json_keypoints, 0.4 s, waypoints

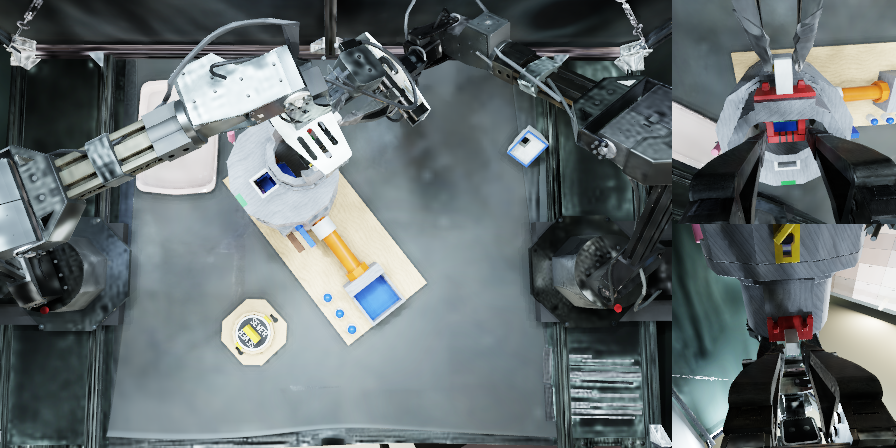R 229 -14 226, -61 79 6, -79 -62 2, 13. L 187 41 228, 2 -4 -100, -80 -61 0, 33. Camera 7 6 846, 10 -2 -99, 0 -100 2
{"right": {"points": [302.4, -108.0, 218.5, 241.8, -3.4, 225.5, 215.7, -23.7, 226.1]}, "left": {"points": [184.6, 45.8, 347.7, 166.2, 25.4, 227.9, 208.3, 57.5, 227.7]}}

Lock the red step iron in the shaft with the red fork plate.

{"right": {"points": [305.2, -111.9, 218.3, 249.8, -3.2, 225.2, 213.3, -31.8, 226.1]}, "left": {"points": [185.1, 45.9, 350.5, 161.1, 21.1, 230.8, 214.6, 61.7, 230.5]}}
